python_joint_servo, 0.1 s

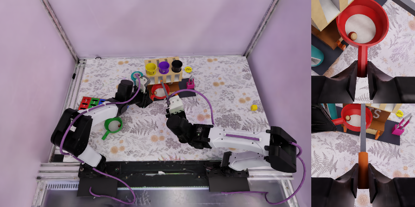R joints 69 71 41 -4 51 17, 231 -54 184, 92 22 -34, 29 -94 17, 18. L joints -26 90 45 11 23 0, 342 65 117, 52 -70 -49, -70 -68 22, 17. Camera -180 15 967, 50 2 -86, 0 -100 -2
right.servo_j([1.209, 1.238, 0.722, -0.066, 0.885, 0.290])
right.gripper.move(0.018)
left.servo_j([-0.462, 1.571, 0.794, 0.200, 0.400, -0.008])
left.gripper.move(0.017)

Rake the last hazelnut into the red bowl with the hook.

right.gripper.move(0.000)
left.servo_j([-0.464, 1.559, 0.779, 0.204, 0.398, -0.011])
left.gripper.move(0.000)
